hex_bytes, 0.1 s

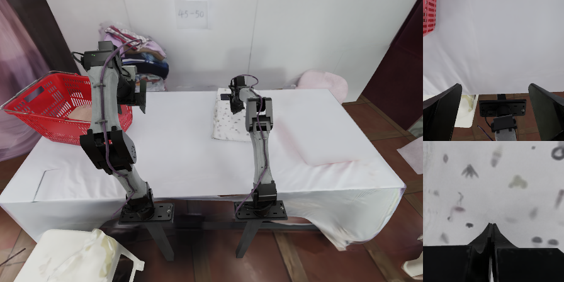R 147 758 938, -11 80 59, 98 1 17, 0. L -296 485 604, 0 87 48, 100 -1 3, 87. Camera 799, 1 74 68, 100 -2 0

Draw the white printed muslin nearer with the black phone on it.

7FE7FA80C800800800FFF800800800800800800000
